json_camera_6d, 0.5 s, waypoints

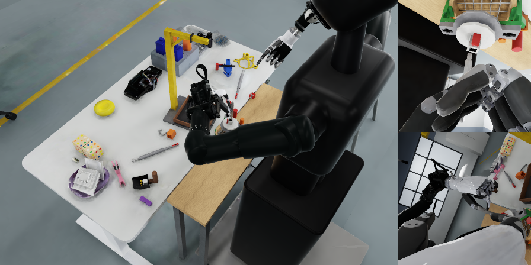R 251 -294 1336, -79 50 -35, -21 31 93, 75, tips -14 98 193, -13 194 199, -26 128 150, -48 134 143, -69 139 137. L 126 -88 1316, 79 47 40, -1 -64 76, 11, tips 57 139 190, 60 174 199, 60 135 146, 80 139 136, 101 145 128. Camera 1143, 0 -62 -78
{"right": {"position": [0.251, -0.294, 1.336], "rotation": [-0.571, -0.809, 0.141, -0.210, 0.310, 0.927], "gripper": 0.075, "thumb": [-0.014, 0.098, 0.193], "index": [-0.013, 0.194, 0.199], "middle": [-0.026, 0.128, 0.150], "ring": [-0.048, 0.134, 0.143], "little": [-0.069, 0.139, 0.137]}, "left": {"position": [0.126, -0.088, 1.316], "rotation": [-0.615, 0.606, 0.504, -0.008, -0.644, 0.765], "gripper": 0.011, "thumb": [0.057, 0.139, 0.190], "index": [0.060, 0.174, 0.199], "middle": [0.060, 0.135, 0.146], "ring": [0.080, 0.139, 0.136], "little": [0.101, 0.145, 0.128]}}

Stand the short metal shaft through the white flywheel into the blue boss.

{"right": {"position": [0.250, -0.294, 1.336], "rotation": [-0.572, -0.808, 0.141, -0.212, 0.311, 0.926], "gripper": 0.078, "thumb": [-0.014, 0.098, 0.193], "index": [-0.013, 0.194, 0.199], "middle": [-0.026, 0.128, 0.150], "ring": [-0.048, 0.134, 0.143], "little": [-0.069, 0.139, 0.137]}, "left": {"position": [0.126, -0.087, 1.319], "rotation": [-0.628, 0.512, 0.586, 0.146, -0.662, 0.735], "gripper": 0.000, "thumb": [0.057, 0.139, 0.190], "index": [0.060, 0.174, 0.200], "middle": [0.060, 0.135, 0.146], "ring": [0.080, 0.139, 0.136], "little": [0.101, 0.145, 0.128]}}
